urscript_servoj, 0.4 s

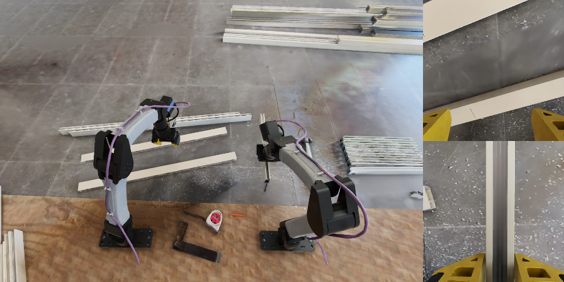R joints 14 83 57 -41 9 15, 322 -252 118, 42 -5 -91, -5 -100 3, 18. L joints -18 119 103 -72 0 -13, 390 185 105, 3 -2 -100, -9 -100 2, 62. Camera -156 -41 910, 57 3 -82, 2 -100 -2
servoj([0.2523, 1.4401, 0.9984, -0.7203, 0.1527, 0.2696]) # right
rq_move(205) # right
servoj([-0.3130, 2.0846, 1.7967, -1.2495, 0.0053, -0.2209]) # left
rq_move(86) # left

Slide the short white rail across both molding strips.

servoj([0.4718, 1.5068, 1.0055, -0.6555, 0.1173, 0.2552]) # right
rq_move(255) # right
servoj([-0.3967, 2.0460, 1.8711, -1.2989, -0.0047, -0.5678]) # left
rq_move(85) # left
